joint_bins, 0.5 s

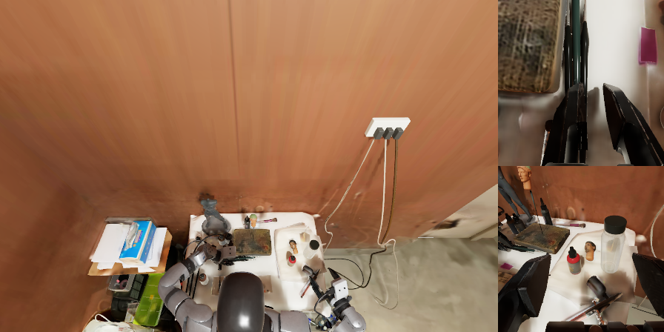R joints 15 -15 -70 -38 23 47 79, 171 -281 184, 90 37 -25, 37 -93 -6, 80. L joints -58 60 -70 5 -37 17 -44, 267 71 16, 0 -64 -77, -100 -7 6, 18. Camera -54 -10 1087, 65 1 -76, 1 -100 0

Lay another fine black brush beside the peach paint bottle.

128 128 128 128 128 128 128 255 131 134 127 115 126 132 135 59
